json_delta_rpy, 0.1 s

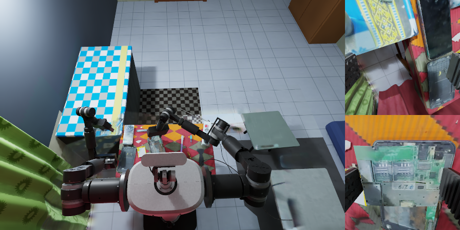R 447 87 62, -4 27 -96, 27 -93 -27, 71. L 485 425 137, 3 -30 -95, -30 -91 28, 80. Camera -159 -18 1426, 50 -2 -86, -4 -100 0

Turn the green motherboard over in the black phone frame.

{"right": {"position": {"x": 0.1, "y": -1.0, "z": 4.7}, "rotation": {"roll": 2.4, "pitch": 0.8, "yaw": -0.7}, "grip": 0.37}, "left": {"position": {"x": -0.6, "y": -3.6, "z": 3.9}, "rotation": {"roll": -2.7, "pitch": -1.0, "yaw": -2.8}}}
